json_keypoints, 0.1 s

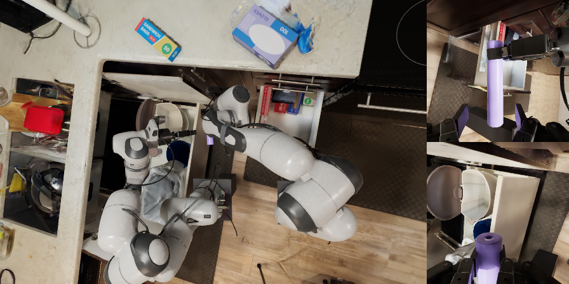R 423 193 712, -11 56 -82, 0 -83 -56, 27. L 339 263 772, 14 -75 -65, 3 -65 76, 64. Camera 302 -92 1775, -1 24 -97, -2 -97 -24
{"right": {"points": [436.7, 126.0, 810.1, 423.1, 212.6, 724.8, 423.3, 173.4, 698.2]}, "left": {"points": [322.5, 352.8, 850.0, 340.0, 235.6, 803.9, 337.8, 290.5, 740.2]}}

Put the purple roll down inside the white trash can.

{"right": {"points": [435.6, 136.8, 817.8, 419.3, 212.7, 725.7, 419.7, 196.3, 714.2]}, "left": {"points": [324.7, 357.3, 853.0, 348.7, 240.7, 808.3, 344.2, 295.2, 743.7]}}
